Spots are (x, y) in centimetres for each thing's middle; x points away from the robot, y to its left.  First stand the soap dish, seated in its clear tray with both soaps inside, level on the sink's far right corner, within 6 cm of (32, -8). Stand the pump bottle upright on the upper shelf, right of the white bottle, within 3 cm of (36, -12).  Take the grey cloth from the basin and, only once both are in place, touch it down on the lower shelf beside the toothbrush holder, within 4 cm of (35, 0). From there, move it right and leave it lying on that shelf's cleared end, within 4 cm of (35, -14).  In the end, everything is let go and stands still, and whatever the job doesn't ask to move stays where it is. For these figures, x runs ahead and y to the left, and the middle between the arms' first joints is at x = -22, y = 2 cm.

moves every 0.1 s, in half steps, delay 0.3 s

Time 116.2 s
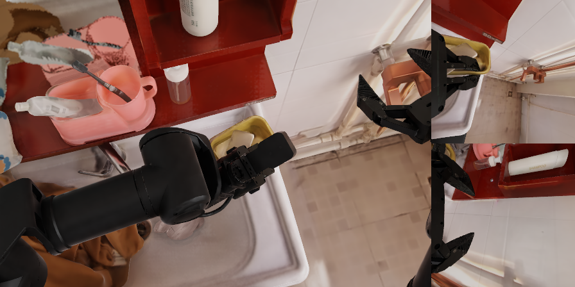C572 R569681351454526585588496548095e588712235 L529744321542580543550520416007e432670259

L478604538
L468586564498500500495
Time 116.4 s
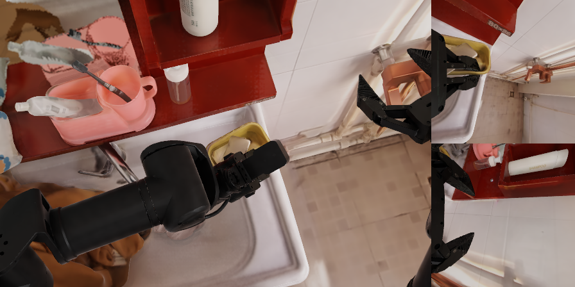C572 R569681351454526585588496548095e588712235 L528756322542580543549520415007e434675257

L466572574
L468560564
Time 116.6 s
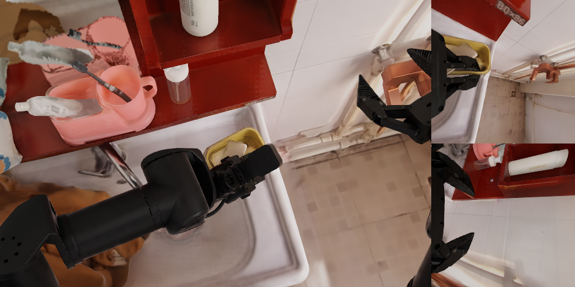C572 R569681351454526585588496548095e588712235 L526766326542580542549519415007e436678257

L478552546e544526496
L490550522e539528491
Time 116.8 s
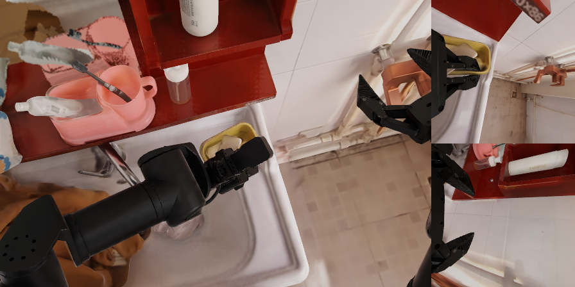C572 R569681351454526585588496548095e588712235 L523773334543580541548518414006e440679257

L498544510
L501540502
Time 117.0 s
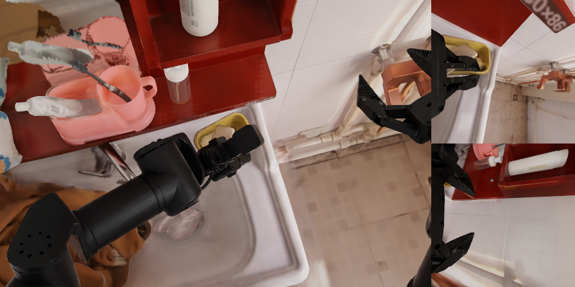C572 R569681351454526585588496548095e588712235 L520778339542581542548519414006e444681258

L500540500
L501526496500502500514
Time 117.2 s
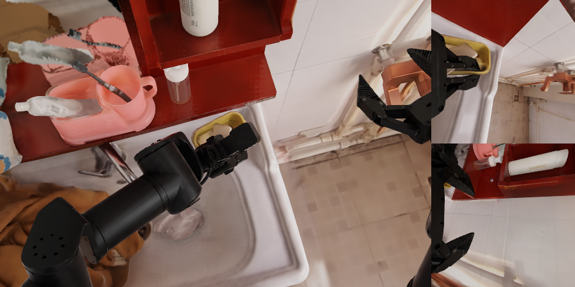C572 R569681351454526585588496548095e588712235 L520782341542580542549518415006e448683257

L501510494500502500514
L503504497500500500511
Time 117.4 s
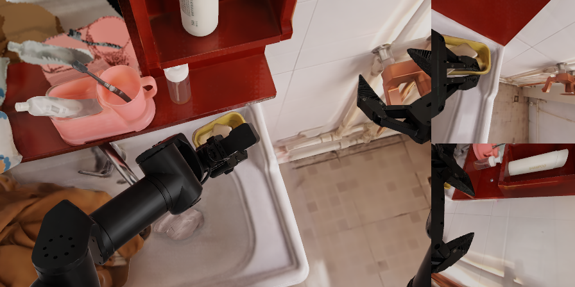C572 R569681351454526585588496548095e588712235 L519786341542580542549518415006e450685257

L501504496500500500505
L501504496
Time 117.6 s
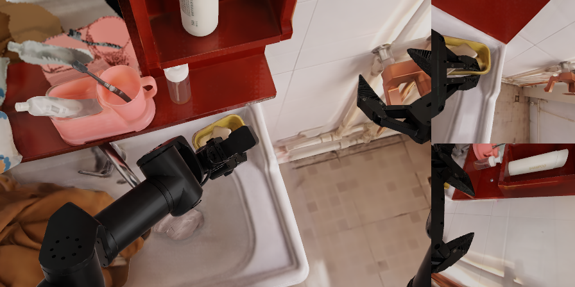C572 R569681351454526585588496548095e588712235 L520787341543580542548519414014e451685256

L501504496
L500502498
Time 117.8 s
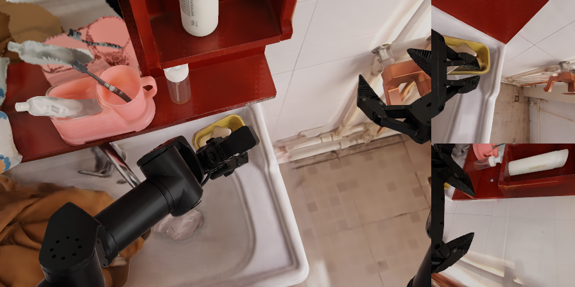C572 R569681351454526585588496548095e588712235 L520787341543580542548519415018e451685256

L499502498
hold
L490482489
L480462481
R481508495500498500464 L467436475
R462518489501496502464 L460418468
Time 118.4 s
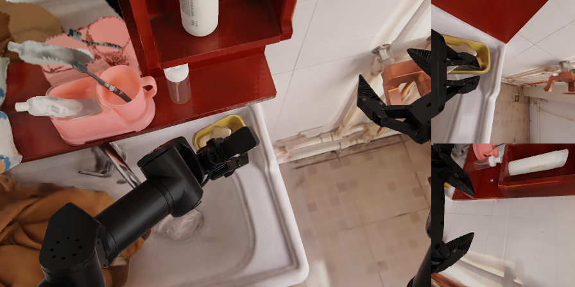C572 R569681351454526585588496548095e588712235 L519786339543580541548518414019e448685256

R435532480503494505469e487508445 L469434443
R420542474501492504482e489506434 L479456419
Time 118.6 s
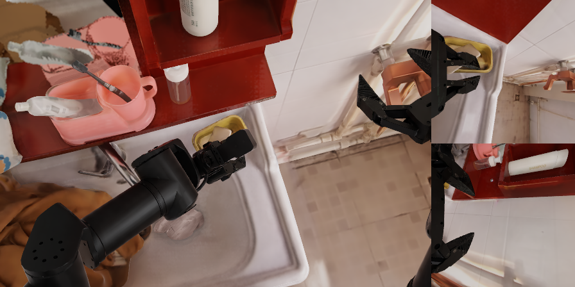C572 R568682351454526585587495548091e587712234 L516781336542581541548518414019e441683255

R449534479498494501495e502502457 L494482441e458506469
R445532480499494504500 L491500436e465516465
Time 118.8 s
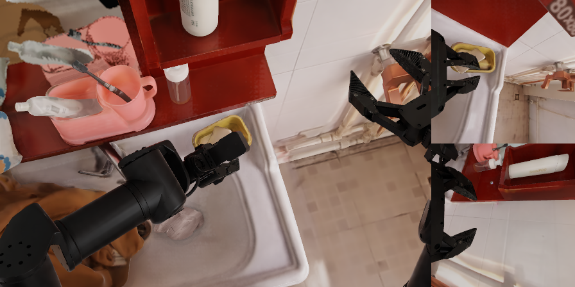C572 R562683350452523585587496550063e585713229 L512774332542580542549519415019e431680253

R462520489e506498468 L494502455e477510476
R443534480499494504500 L488512431496498499500
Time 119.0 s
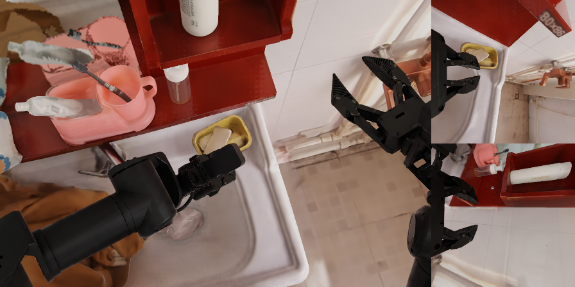C572 R555687348450523583585497552060e585713224 L510772324542580542548519414019e426680249

R464522487e515496471 L492504455498498500540e480506479
R441536480499494504500e515494464 L473530448494496499540
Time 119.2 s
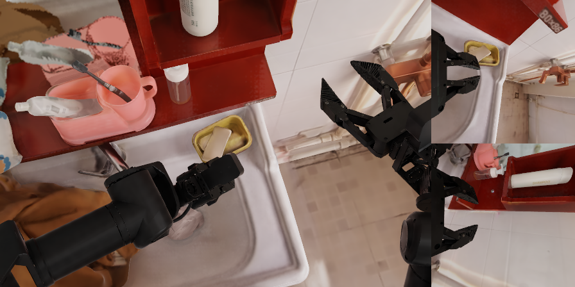C572 R551689346448521583585498553060e585713221 L510772319543580542548519414019e423681246

R425540478501492502500 L454548446492492498540
R403556468499488504500 L431572444488488499540
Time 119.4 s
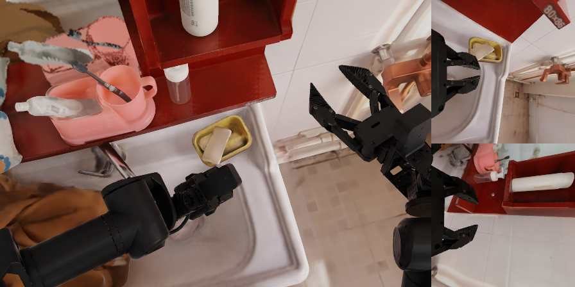C572 R546691345447520582584499554060e585713218 L508773313542580542549518415028e420682244

R406552473501492504500 L430576456490486498537
R404552473501494506500e520492478 L427580464490486498525
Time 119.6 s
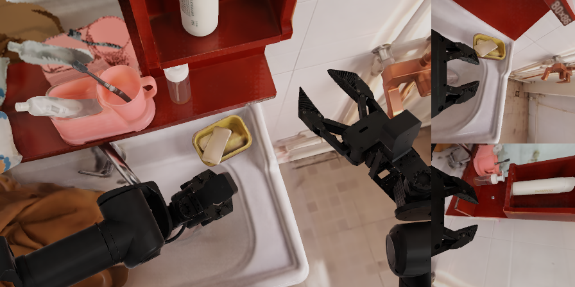C572 R539694343445518581583498556060e586712214 L504777309542581541552516416058e417683240

R401548474501494506500e529492493 L425584461488486497512
R399552475501494502500 L424580465488486497500
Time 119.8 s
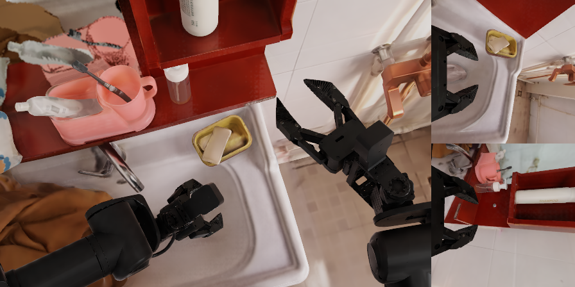C572 R530698341443516580581498558060e585712210 L498784305541581541556513418082e415685235

R398546481503496503500 L425580463488486497500
R401540484503498505500e494504517 L428576466490486500500
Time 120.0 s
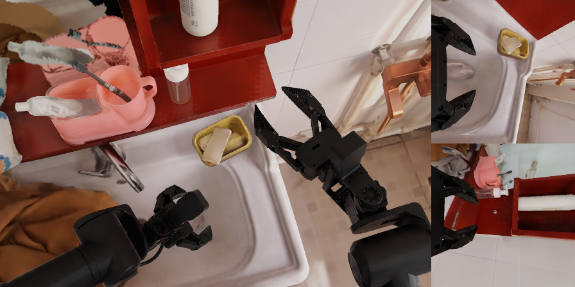C572 R520702339441514580581500559060e586711209 L491792302541582540560509420095e413686231

R408532488503500505500e499506529 L432572467490488500500
R428524491504498501500 L451554474492490498500
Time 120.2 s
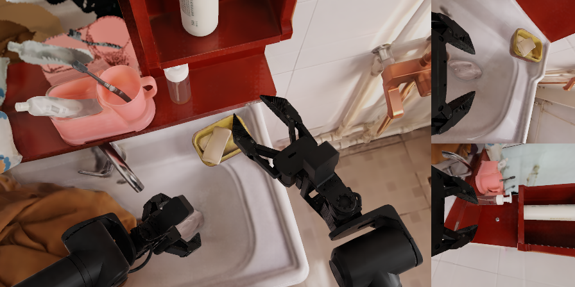C572 R510707337441512580580499560060e586712209 L484799299540583539564505423096e413688228

R446516493504500501500 L460540480496492501500
R473506500e504502517 L482520489
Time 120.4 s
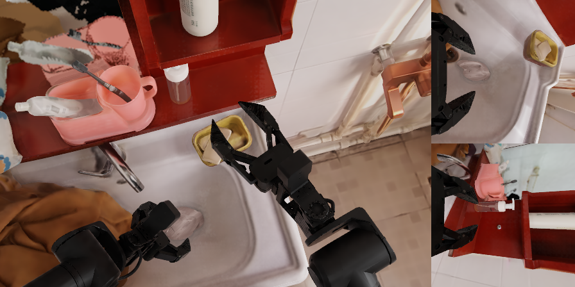C572 R501711336441510580581500559060e585712211 L477806296539584537567502426095e413690225

R488502499e515500516 L493506496
hold
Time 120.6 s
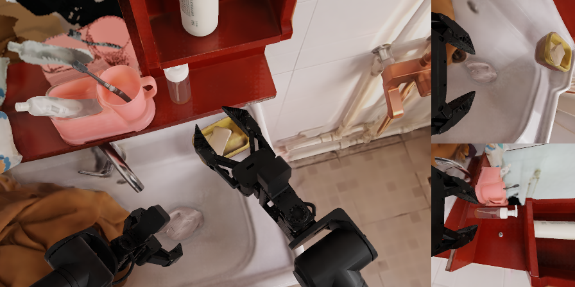C572 R495713335441509581581500559060e584713213 L472811293538585537569501428095e413691224

hold
hold
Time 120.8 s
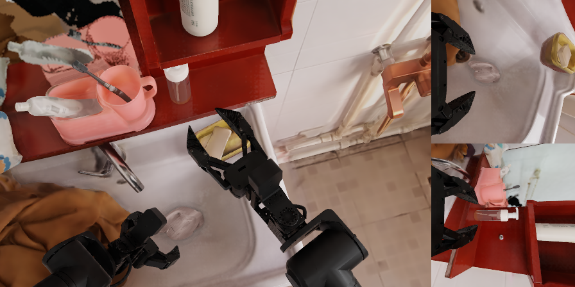C572 R494713335441509581581500559060e584713214 L472812293537585537569501428095e413691224

hold
R488504516 L508518508
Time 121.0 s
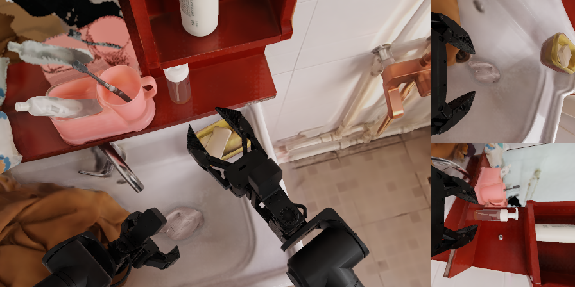C572 R494713335441509581581500559060e585713215 L472812293537585537569501428095e414692224

R478508532 L517536516
R468506548e494506566 L524550520
R462504555e495502581 L525554523
R465502551 L520548519
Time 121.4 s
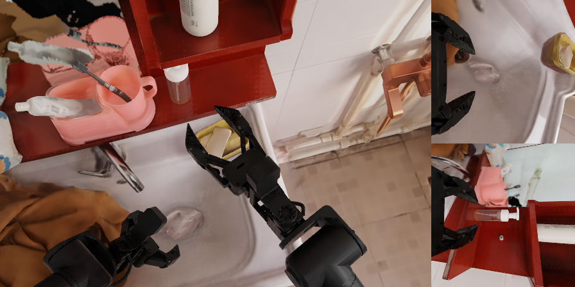C572 R492714338441509580581499559060e584713218 L473815295538585537569501428095e417694225

R469498544 L517540516
R472498539e494496558 L511536513
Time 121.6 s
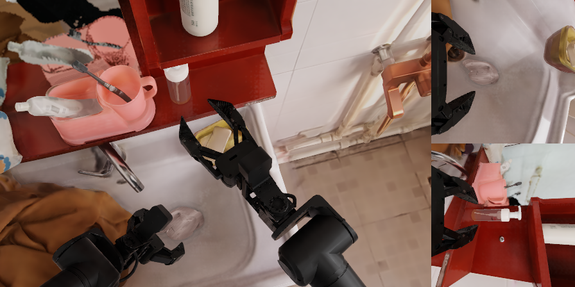C572 R488716345442509581581500559060e582714226 L477821298538585537569501428095e424698228

R473498535e504492561 L513534513
R485496521502498499469 L507520506500500500481
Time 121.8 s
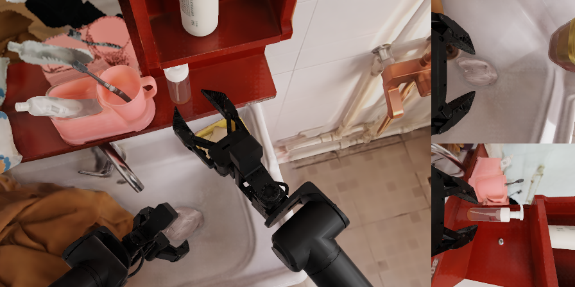C572 R486716348442509581581499559060e581714230 L478824299538585537569501428095e428700229

R494494507500498500469 L501506502500500500481
R500498500500500500477e521492522 L494496499500500500467
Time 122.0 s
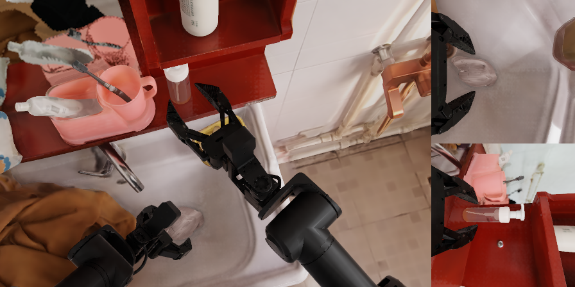C572 R483716351442509581581500559060e580713235 L479828300538585537569501428095e433701230

R500500500500500500488e527490525 L493488496500500500476
R498500500502498499488 L491486496500500500469
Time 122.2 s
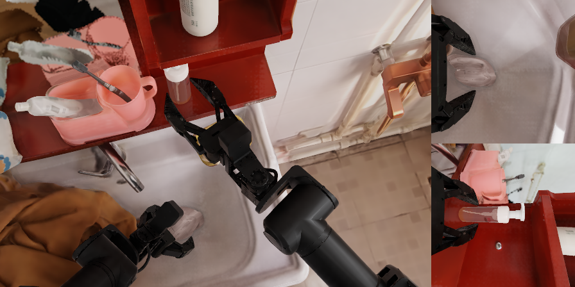C572 R482715352441509580581500559042e581713238 L480829300538585537569501428083e435702231

R500500500500500498488 L492484500500500500477
R500492500 L494486501500498500474
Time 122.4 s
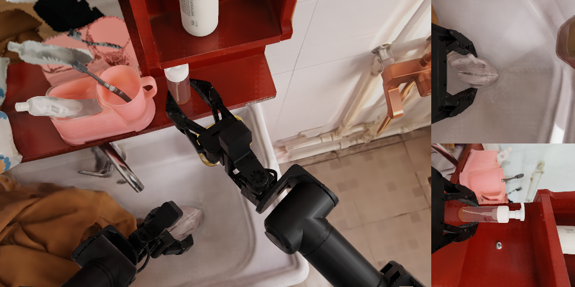C572 R482715352441509580581501559042e583712239 L480828299538585537569500428066e433702230

R500482500e523490524 L494488501500498500483
R500484500e526488527 L496490499500500500487
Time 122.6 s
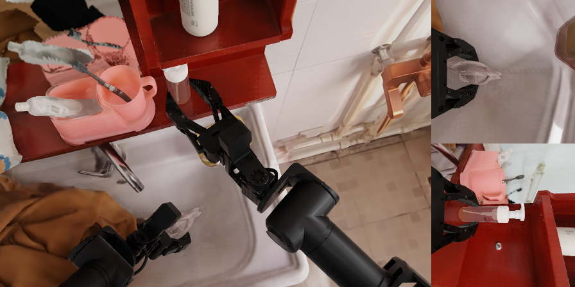C572 R482715352441509580581500559042e583712240 L479826299538585537569500428048e431701229

R500490502 L495492503502500500490
L501480506502500500490
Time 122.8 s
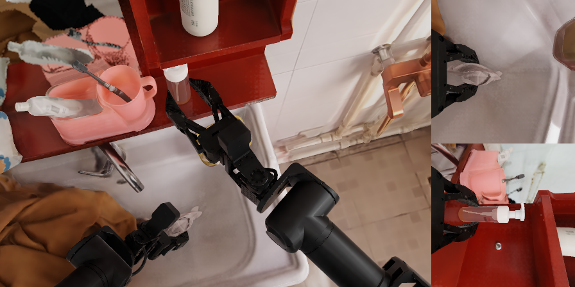C572 R482715352442510581581501559042e584711241 L478825298538585537569500428040e429700229

L505468505500500502490
L510452511
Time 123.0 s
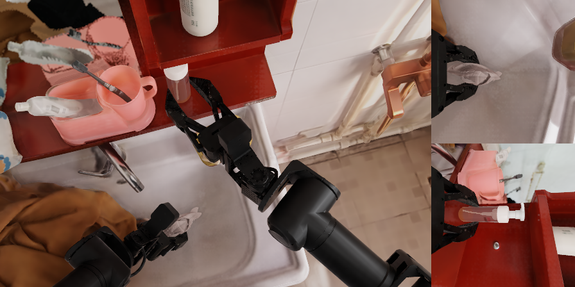C572 R482714352441509580581500559042e586711243 L478825298538585537569500428039e428700229

Re518492519 L514444512e467482492
Re518490519 L510452511e474486490
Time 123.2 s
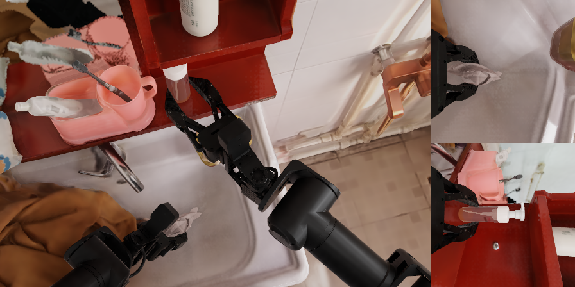C572 R482714352441509580581500559042e586711243 L478822298538585537569500428039e426698229

L510460511
L503480503
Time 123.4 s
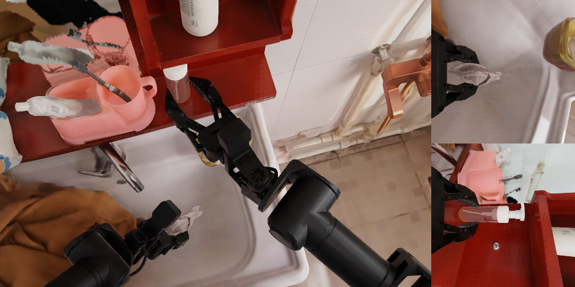C572 R482713352441509581581501559042e587710244 L479817299537585536569500428039e423696228

L500490508
L497498505
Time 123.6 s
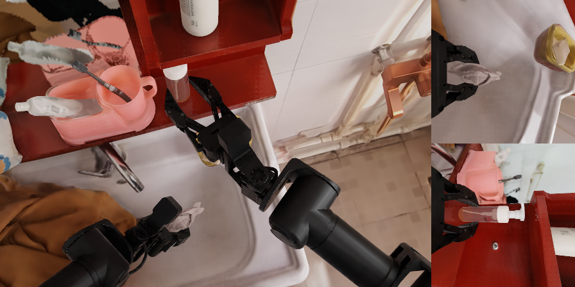C572 R482713352441509580581500559042e588710245 L481813299538585536569500428039e421695228

L497498505
L499498506
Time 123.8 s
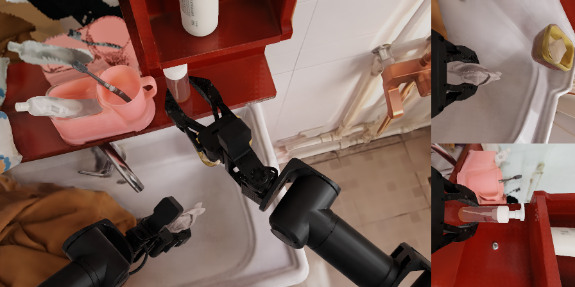C572 R482713352441509580581500559042e588710245 L481812299538585536569500428039e420695227

L499498506
L497498503
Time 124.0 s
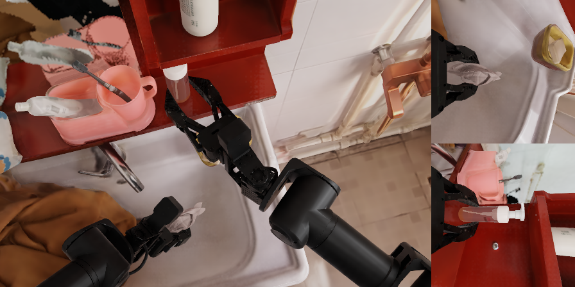C572 R482713352441509580581500559042e588710246 L481812299538585536569500428039e420695227

hold
hold
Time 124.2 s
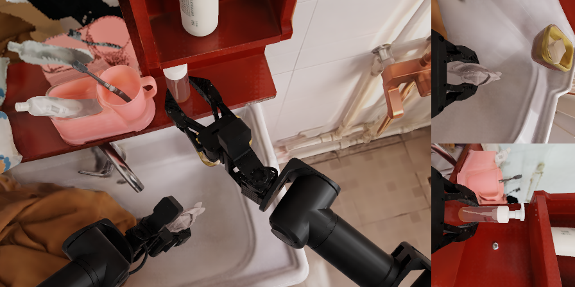C572 R482713352441509580581500559042e588709246 L481812299538585537569500428039e420695228

hold
R519500480 L507480504503496497490
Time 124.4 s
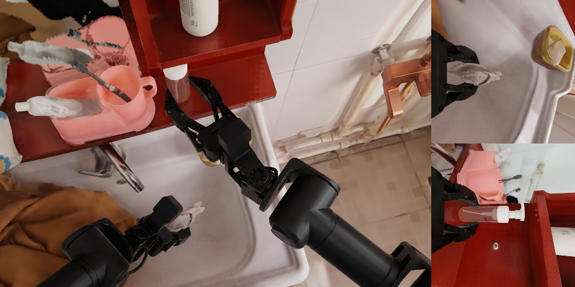C572 R483713352441509580581500559042e589709245 L481811300538585537570501428039e419695227

R537500459 L515462506505492495490
R557502436 L525438506510486492490
R571502420 L534424504513484489490
R574474432498504500490 L538412503513482487490
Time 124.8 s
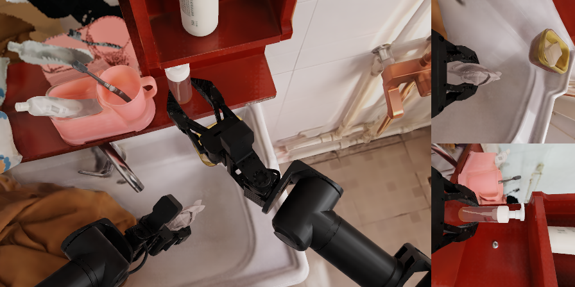C572 R485712349441508580581500559042e593709243 L481808301538584540572501430039e418694226

R570448449498510500490 L539404507513480487490
R553410478502516500490e516496469 L539398509515478487490
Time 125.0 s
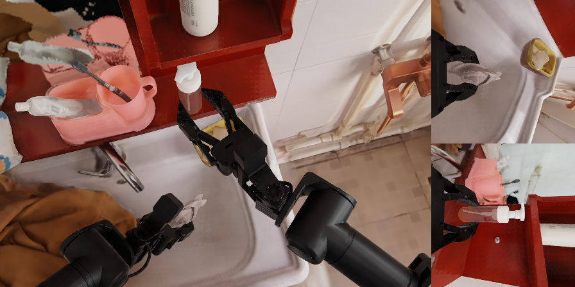C572 R492711341441508581581500559042e600708237 L484800303537580547576502435039e415693224

R540398497500518500490e484510488 L535398510515478487490e489506460
R534382506501520502490 L533400510515478489490e497510462
